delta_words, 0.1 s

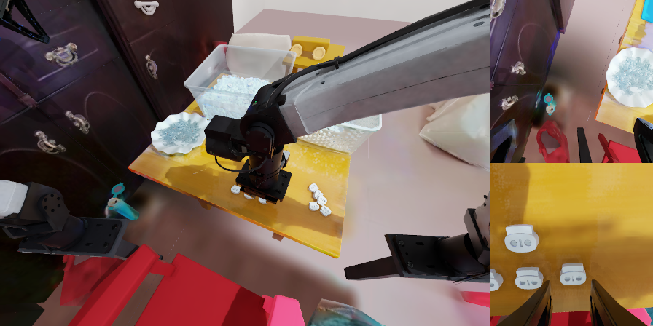R 33 398 188, 2 100 -1, 91 -2 -42, 35. L -429 113 384, 2 89 45, 100 1 -6, 98. Camera 425, -2 81 59, 100 2 0

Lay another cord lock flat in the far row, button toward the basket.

R right 12 up 34 away 2 ccw 6 open 1 L right 0
